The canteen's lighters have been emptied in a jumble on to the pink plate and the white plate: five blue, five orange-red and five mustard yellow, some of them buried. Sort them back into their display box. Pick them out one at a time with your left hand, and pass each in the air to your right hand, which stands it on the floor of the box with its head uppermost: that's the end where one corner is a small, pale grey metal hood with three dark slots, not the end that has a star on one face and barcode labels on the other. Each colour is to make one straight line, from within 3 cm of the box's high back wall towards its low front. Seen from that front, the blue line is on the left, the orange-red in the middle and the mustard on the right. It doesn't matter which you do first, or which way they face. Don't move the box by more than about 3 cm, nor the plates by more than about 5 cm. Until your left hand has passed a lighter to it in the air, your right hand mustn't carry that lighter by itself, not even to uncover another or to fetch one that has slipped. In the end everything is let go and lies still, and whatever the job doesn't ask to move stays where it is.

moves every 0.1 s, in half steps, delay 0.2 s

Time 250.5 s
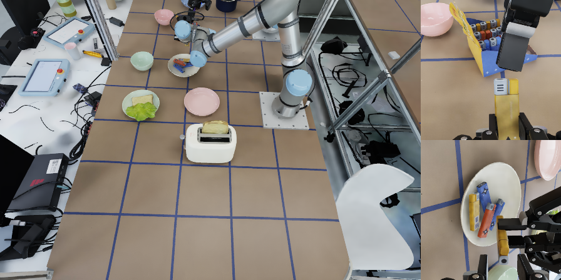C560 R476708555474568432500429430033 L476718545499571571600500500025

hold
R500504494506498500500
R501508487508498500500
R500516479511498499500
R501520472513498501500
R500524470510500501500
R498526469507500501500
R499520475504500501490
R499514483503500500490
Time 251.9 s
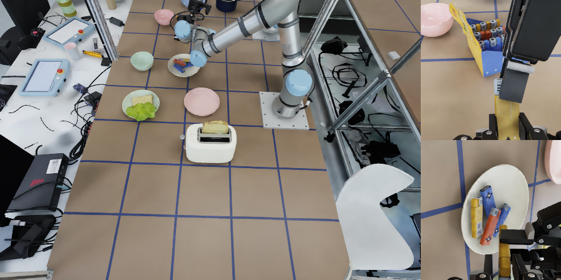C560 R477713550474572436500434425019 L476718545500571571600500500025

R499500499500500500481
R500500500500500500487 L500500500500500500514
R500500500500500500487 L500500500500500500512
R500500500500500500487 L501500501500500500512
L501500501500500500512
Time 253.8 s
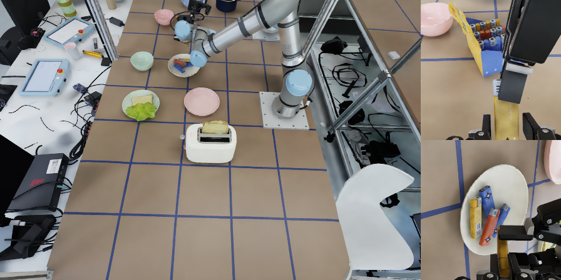C560 R476713550475572436500433425012 L476718544500571571600500500037

R502500545510496504490 L496500472492514512500
R504502549513496504490 L494500473488522519500
R505502551514496505490 L493500478484528526500
R508500551517494505490 L490498478483534531500
R508500551517494505490 L491500481482536532500
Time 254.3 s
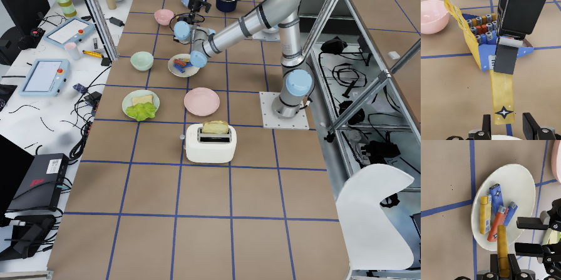C560 R477713556474575439503437422013 L475718540501574568599507492037

R508500551519494506490 L489500482482538532500
R508500551519494506490 L488500484482540532500
R508500551519494506490 L486500485482540532500
R510500552517494505490 L485500487480540531500
R510500552519494503490 L485500487480542531500
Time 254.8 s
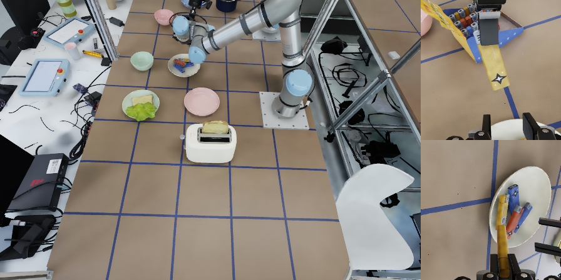C560 R478713563474579444507444417013 L474719538501579561594520474037

R510500552519494503490 L484500488479542529500
R510500552519492503490 L482500487480542528500
R508500551519492503490 L482502487480542528500
R508500551519492503490 L484502485480544525500
R508500551519492503490 L485504487480544525500
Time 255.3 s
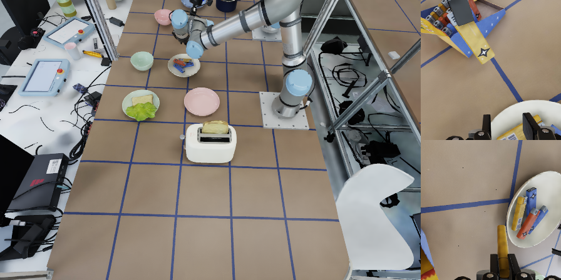C560 R479713570474583451511452413013 L472719536500585553583530452037

R508498551519492503490 L485504487481544524500
R510498552519492503490 L485504487480546522500
R510498552519492503490 L484504488480546522500
R510498552519492503490 L484504488481546521500
R510500552519492503490 L484504488480546519500
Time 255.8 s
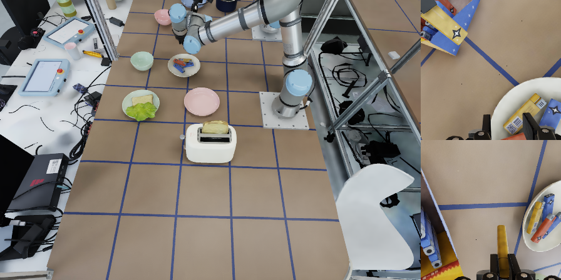C560 R480713578474587459516462409013 L470719534500590543563533430037

R510500552519492503490 L484504488481546518500
R508500551519492503490 L484504485481548518500
R508500551517492502490 L484504485481548518500
R510500549517492502490 L484504485480548517500
R511500550517492502490 L485504487481548515500
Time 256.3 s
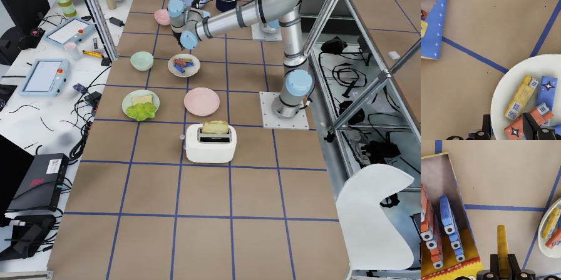C560 R481712585474590465521470407013 L468720532500594534543531415037

R511498550517492502490 L484504488479548514500
R510498552518492500490 L484504488481550512500
R510498552518492500490 L484504488481550512500
R510500552518492500490 L484504488479550511500
R508498551518492500490 L485504487481548509500
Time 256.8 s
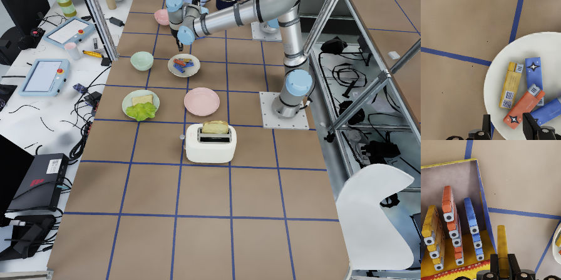C560 R483712592475593472525478406013 L466720530500597525518524405037

R505498539514494502490 L488504489485538508500
R506498538513494501490 L488502489486536506500
R506498535513494501490 L488502492488534505500
R506500532511496499490 L488502492488532505500
R507500531511496499490 L490502493488530505500
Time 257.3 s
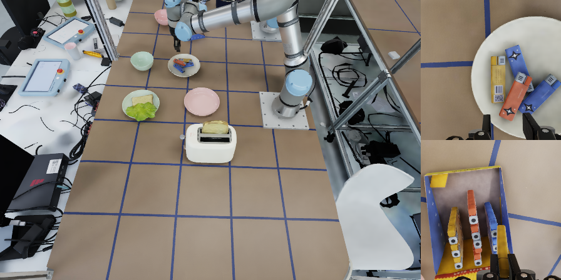C560 R483712599475595479529487405012 L464721528500599515494515401037

R507500531511496499490 L490504493489530503500
R506500529510496501490 L491504492489528503500
R506500527510496501490 L493502493490526502500
R505500524508496500490 L493502493490524502500
R505500524508496500490 L491502495492522500500
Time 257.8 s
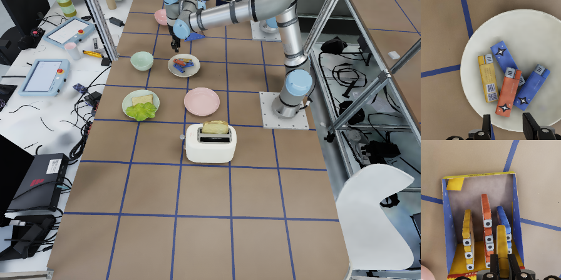C560 R484712603475596484531492405012 L463721527500600510479509403037

R505500521506496500490 L493502496493520502500
R504500520506496500490 L493502496493518502500
R505500518506498500490 L493502496493516502500
R504502517506498500490 L494502497494514500500
R504502514 L496502496494512500500
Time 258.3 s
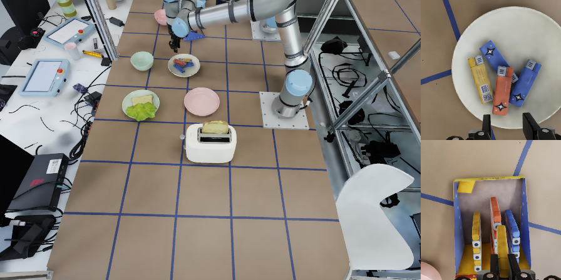C560 R485712605475596486533495406012 L462721526500600506470506405037

R504502514 L496502496494510500500
R503500511504498498490 L497502497497510500500
R503500511 L496502499497510500500
R503500511 L496502499497510500500
R502500513504498501490 L496502499497510500500
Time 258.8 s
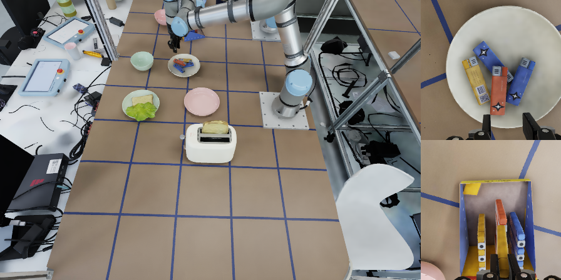C560 R485712607476596488534497406012 L461721526500600504464504407037

R501498511 L496502499497510500500
R501498511 L496502499497508500500
R502500510504498501490 L496502499496508499500
R502500510 L497502497494508500500
R503500511 L497502497494510500500
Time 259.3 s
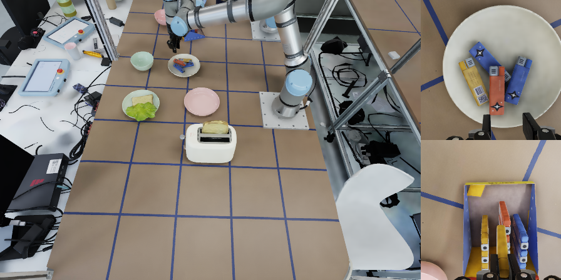C560 R485712608475596489534498406012 L461721525500600502460502408037

R503500511504498498490 L497502497496510502500
R502500510 L496502499497508500500
R502500507 L496502499
R500500506 L496500499
R499500504
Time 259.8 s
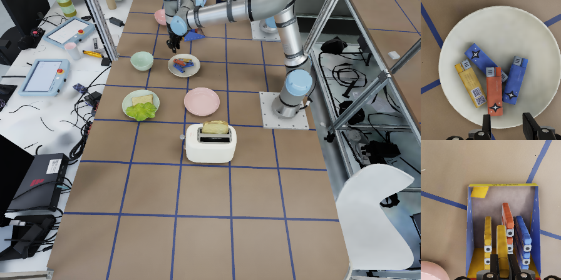C560 R486712610476597491535500406012 L461721525500600500456500410037

hold
hold
hold
hold
hold
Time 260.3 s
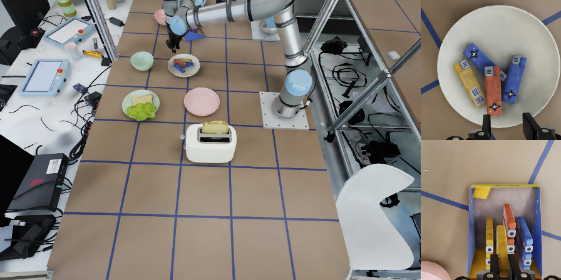C560 R485712610476597491535500406012 L460721525500600500455500411037

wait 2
R500508503 L503510500
R499518504 L506518500
R498528509 L510530501501500499500
R498536511 L513538501
R498542511 L516544501503500497500
R496544513 L516546501
R498546511 L516546501503500497500
R496546510 L516546501
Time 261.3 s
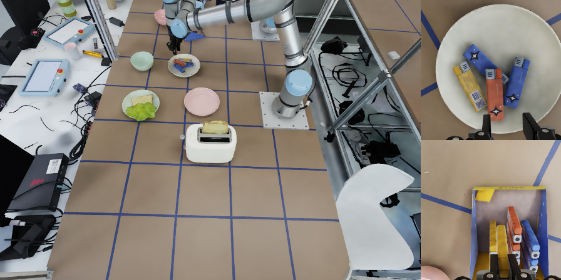C560 R485717612476597491535500406012 L462726525501600501455501411037

R499548507 L516548501503500497500
R499548504 L514548499
R499548501 L514548499504500496500
R500548500 L514548499
R499548499 L513548501
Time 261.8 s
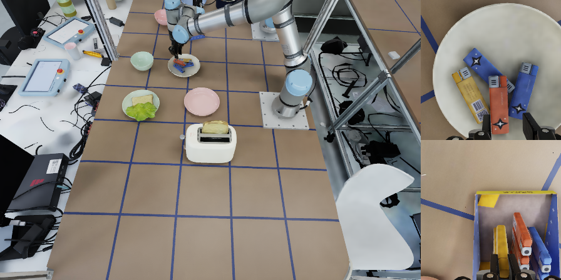C560 R484724613476597491535500406012 L464733525502600502456503410037

R497548497 L510546501
R496544496 L507542501
R494542495 L507538501
R496534496 L504532501
R497530494 L504528501
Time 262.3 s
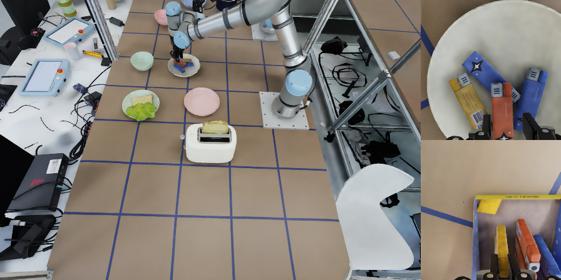C560 R484731613476597491535500406012 L465739525503600503456504410037

R498524496 L504524501
R498522496 L504522501
R500516497 L503516500
R500510497 L501512501
R501506499500500500514 L501508501500500500463
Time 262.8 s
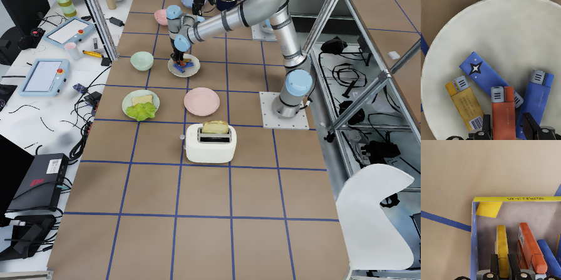C560 R483734613476597491535500406012 L465742525503600503456504410037

R503506497500500500506 L501506501500500500463
R503506497500500500506 L501504501500500500463
R503506497500500500506 L503502500
R503496497 L503496500500500500475
R503488497 L503492500500500500475
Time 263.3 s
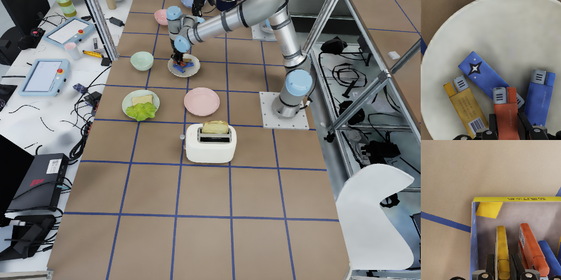C560 R483735613476597491535500406019 L465743525503600503456504410025

R503478497 L503484500500500500475
R501468499 L503476500
R501460499 L501468501
R499454499 L499462501
R498452496500500500515 L499460504500498500490
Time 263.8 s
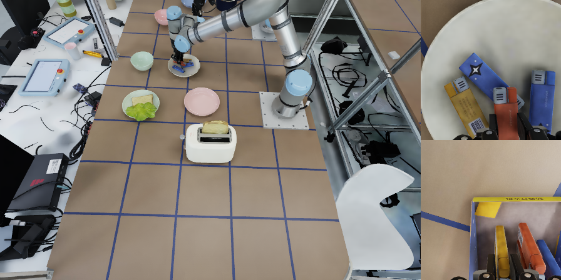C560 R483732613476597491535500406018 L466742525504600503456504410025

R500450492500500500515 L500458506503496500490
R499454483497502500515 L500462508506484500490
R499458475492504500515 L502464510508474500490
R498464466489506501500 L503466511513464498490
R496470459486508501500 L505468512514458499490
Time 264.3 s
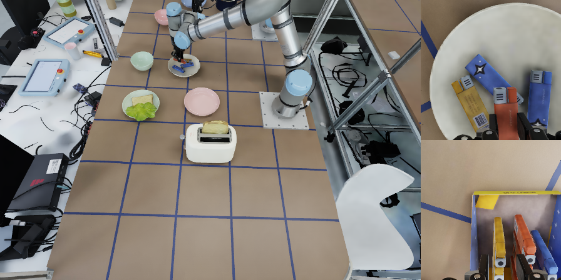C560 R483726612476597491535500406033 L466737525504600504459505409024

R496474456483508501500 L508472512515454498490
R496478453482508500500 L508472515517454496490
R498480452480508501500 L508472515517452496490
R496482451480508501500 L508474515517452493490
R497482449480508501500 L508474515517452493490
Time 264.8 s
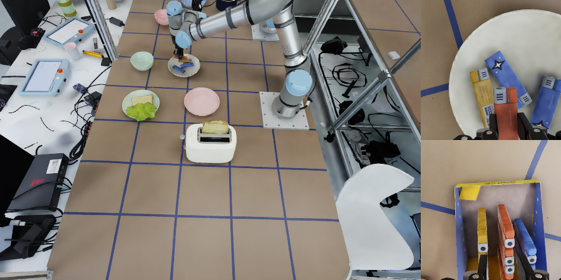C560 R483722606476596484531492405033 L467734527504599512481513403024

R497484449482510500500 L509474517517452493490
R497484449482510500500 L509476517517454491490
R497484449482510500500 L509476517517454491490
R496484451482508500500 L509476517517454491490
R496484451480508498500 L509476517518454489490
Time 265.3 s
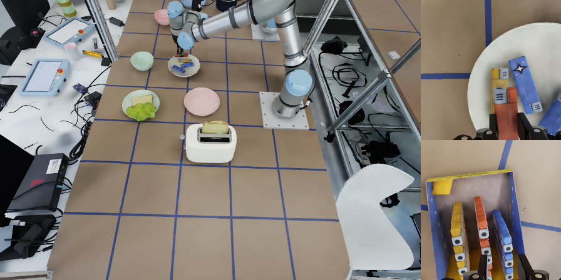C560 R483720598475593475526482405033 L469731530503597522508522403024

R496484451480508498500 L511476518518454489490
R496484451480508498500 L511476518516454488490
R497486449480508498500 L509478519518454486490
R497486449480508498500 L509478519516454485490
R497486449480508498500 L509478519516454485490
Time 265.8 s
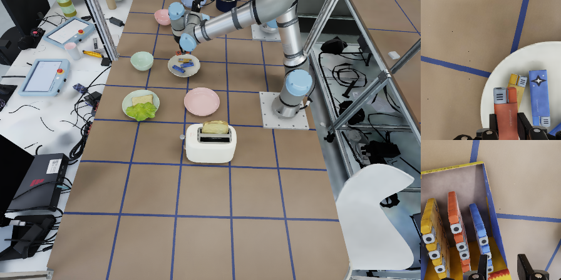C560 R482718591474591467521472406033 L471728533503595532532529410024

R497486449480508498500 L511478518516454485490
R497486449481508497500 L511478518518454484490
R497486449481508497500 L511478518518456484490
R499488450481508497500 L511478518517456481490
R496486451481508497500 L512478519517456481490
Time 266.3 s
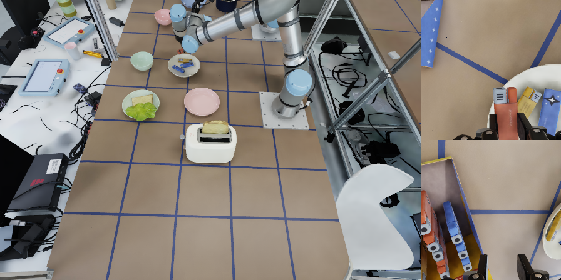C560 R482716583474587459517463409033 L472726536502592540555532423024

R496486451481506497500 L512478519517456481490
R496486451481506497500 L512478519517456481490
R496486451481506497500 L511478518517458478490
R496486451480506495500 L509478519517458478490
R497486449480508495500 L509478519519458476490
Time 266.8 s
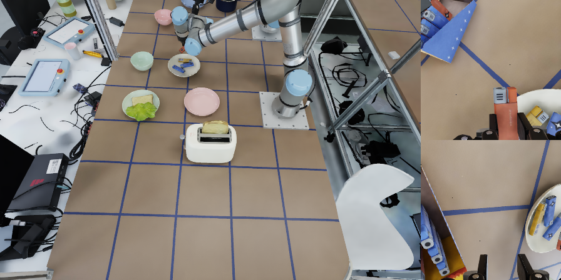C560 R481714576474584452513454412033 L474723539502587549574531441024

R497486449480508495500 L509478519519458476490
R497486449480508495500 L511478518517460475490
R498486452481506497500 L511480518517460475490
R499488462484504497500 L509482514512470481490
R500490465487504496500 L509484514512472481490
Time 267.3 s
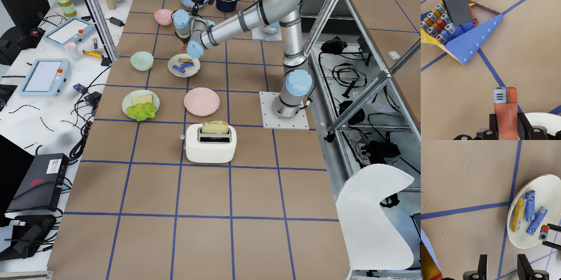C560 R481712569474579445508445417033 L476721541502582557589525461024

R498490466487504496500 L508484512512474484490
R498492469487504496500 L506484511512476484490
R498490469487504496500 L506484511512476484490
R497490470489504498500 L506486511512478484490
R499490472489502498500 L505486510509480484490
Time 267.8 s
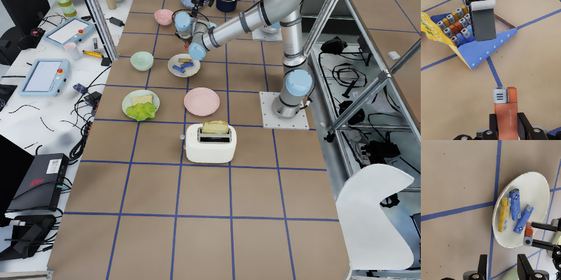C560 R481711565474576440505439421033 L477719543501579562595518475024

R499492475491502498500 L505486510509482487490
R499492475491502498500 L503488508509482487490
R499494477491502498500 L503488508508484488490
R497494479491502498500 L505488507507486490490
R499494480493502499500 L503488506507488490490
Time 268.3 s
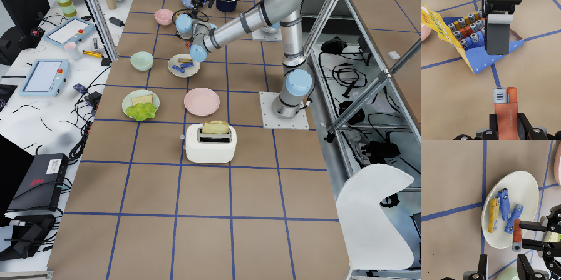C560 R481710561474573437503436423033 L478718545501576565598512484024

R499494483493502499500 L503490506505488491490
R499494483494502497500 L503490506505490491490
R499496486 L502492504504490493490
R501496487 L502492504504492493490
R499496489496500499500 L500492503504492496490
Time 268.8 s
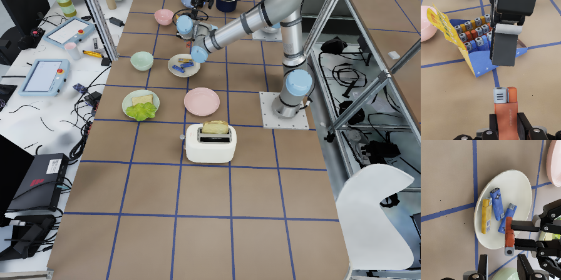C560 R480710559474571435502433426033 L479717546501574567599507490024

R499496489 L500492503504494496490
R499496489 L500492503504494496490
R498496490496500499500 L500492503504494496490
R498496490 L500492503504494496490
R498496490 L500492503504494496490
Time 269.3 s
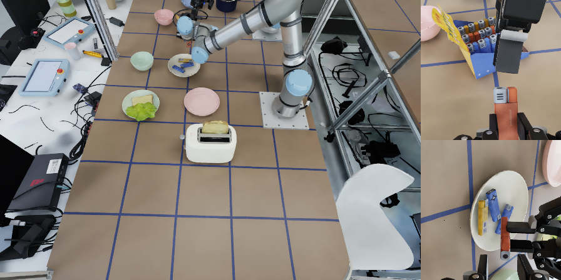C560 R480709557475571434501432427033 L479717546501573569600504494024

R499496489496502499500 L502492504503494494490
R499496489 L502492504503494494490
R501496490 L502492504503494494490
R501496490496502499500 L503492503504494496490
R502498491 L501492501503494497490
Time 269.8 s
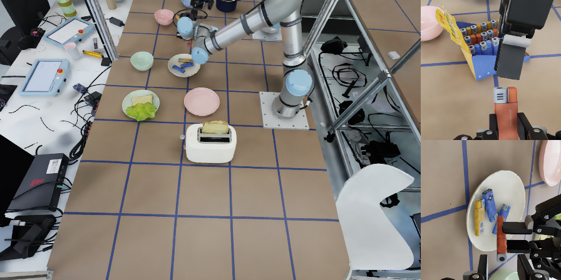C560 R480709556474570433500431428033 L479716547501572570600501498024

R501498493 L501492501
R501498496 L500494500
R501498496 L500494500
L499494499
L499496499
